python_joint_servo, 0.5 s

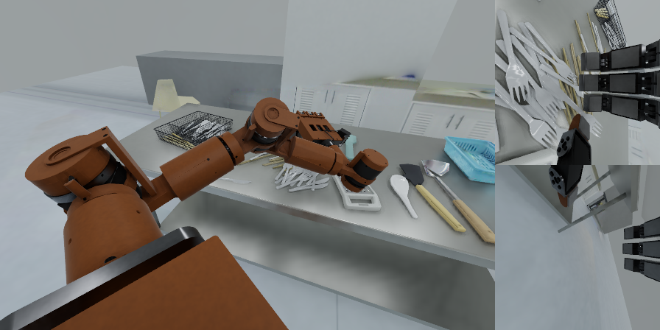R joints 109 -81 -140 -45 -98 95 148, 501 -437 -225, 58 13 -80, -15 99 5, 114, tips -129 -30 147, -227 -163 111, -203 -195 108, -176 -221 95. L joints -15 94 -142 50 -32 -111 86, 714 488 65, 2 12 -99, -39 92 10, 13, tips -134 68 121, -116 88 115, -86 107 114, -63 131 104. Torso joints 385. Base. Head 53 35. Camera 57 44 513, 50 65 -57, 80 -60 0
right.servo_j([1.900, -1.405, -2.450, -0.793, -1.716, 1.651, 2.580])
right.gripper.move(0.114)
right.move_thumb(-0.129, -0.030, 0.147)
right.move_index(-0.227, -0.163, 0.111)
right.move_middle(-0.203, -0.195, 0.108)
right.move_ring(-0.176, -0.221, 0.095)
left.servo_j([-0.269, 1.643, -2.473, 0.867, -0.556, -1.935, 1.502])
left.gripper.move(0.013)
left.move_thumb(-0.134, 0.068, 0.121)
left.move_index(-0.116, 0.088, 0.115)
left.move_middle(-0.086, 0.107, 0.114)
left.move_ring(-0.063, 0.131, 0.104)
torso.move(0.385)
base.move(0.000, 0.000, 0.000)
head.move(0.923, 0.605)

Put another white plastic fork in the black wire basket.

right.move_index(-0.227, -0.162, 0.111)
right.move_middle(-0.203, -0.194, 0.109)
right.move_ring(-0.175, -0.220, 0.096)
left.servo_j([-0.289, 1.614, -2.468, 0.883, -0.565, -1.910, 1.537])
left.move_thumb(-0.133, 0.067, 0.122)
left.move_middle(-0.087, 0.108, 0.114)
head.move(0.922, 0.606)
